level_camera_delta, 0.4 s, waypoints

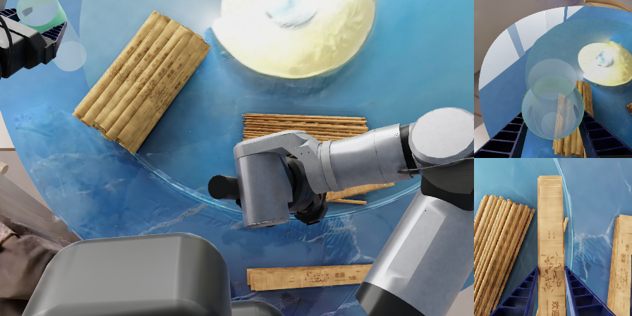R 158 1016 189, 49 86 14, 24 1 -97, 37. L -303 784 427, 35 56 75, 90 0 -43, 61. Camera 1084, 0 97 24, 100 0 0

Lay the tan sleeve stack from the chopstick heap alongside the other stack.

R507534400498520502488 L500500500500500500484
